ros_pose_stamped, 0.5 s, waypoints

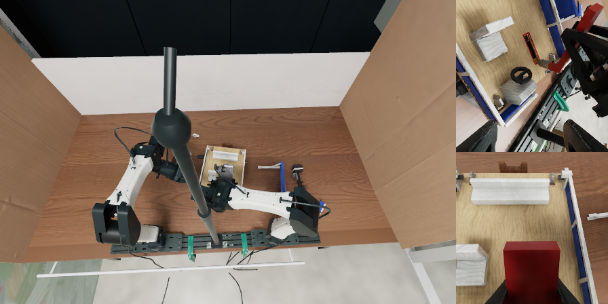R 214 -53 189, 77 -18 -61, -20 -98 4, 28. L 214 90 213, -9 -77 -63, -48 -52 70, 50. Camera -149 -35 1010, 51 -3 -86, -5 -100 0
right_pose: {position: {x: 0.2136, y: -0.0532, z: 0.1895}, orientation: {x: 0.893, y: -0.081, z: 0.439, w: 0.061}}
right_gripper: {position: 0.0276}
left_pose: {position: {x: 0.2137, y: 0.0898, z: 0.2134}, orientation: {x: 0.869, y: -0.246, z: 0.067, w: 0.424}}
left_gripper: {position: 0.0501}

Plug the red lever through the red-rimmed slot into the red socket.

right_pose: {position: {x: 0.2194, y: -0.0553, z: 0.1843}, orientation: {x: 0.884, y: -0.087, z: 0.451, w: 0.086}}
right_gripper: {position: 0.0000}
left_pose: {position: {x: 0.2138, y: 0.0898, z: 0.2135}, orientation: {x: 0.869, y: -0.246, z: 0.067, w: 0.423}}
left_gripper: {position: 0.0505}
